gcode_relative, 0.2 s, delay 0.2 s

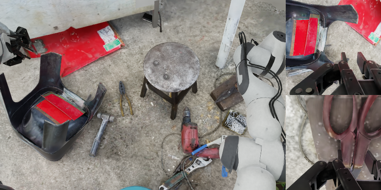R 761 -358 71, -12 10 -99, -74 -67 2, 42. L 507 488 429, 31 -5 -95, 94 -16 31, 24. Camera 82 -26 1226, 41 9 -91, 22 -97 0

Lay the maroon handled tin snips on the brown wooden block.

T1 G91 G1 X0.7 Y-0.1 Z-0.5 A0.0 B0.0 C0.0 S8.9
T2 G91 G1 X0.0 Y0.0 Z0.0 A0.0 B0.0 C0.0 S24.1
